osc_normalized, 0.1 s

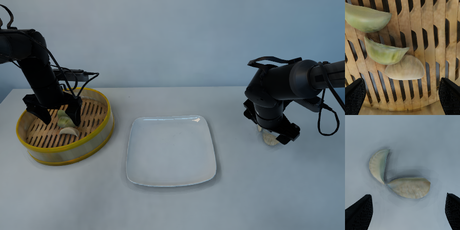R 368 -273 68, 29 -39 -87, -82 -57 -2, 77. L 407 294 82, -1 1 -100, -10 -99 -1, 78. Camera -27 -13 513, 72 0 -70, -1 -100 -2

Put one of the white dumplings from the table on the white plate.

[0.000, 0.000, 0.000, 0.000, 0.000, 0.000, -0.54, 0.000, 0.000, 0.000, 0.000, 0.000, 0.000, -0.56]
